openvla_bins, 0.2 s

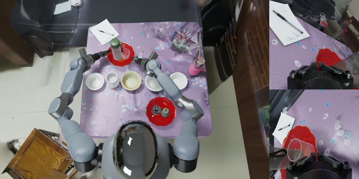R -19 -231 1423, -47 -32 82, 69 45 57, 5. L -181 -295 1446, 66 -45 61, 69 3 -72, 6. Camera 1330, 0 -31 -95

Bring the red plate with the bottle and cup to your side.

128 129 129 127 128 128 1 128 128 128 128 128 128 0
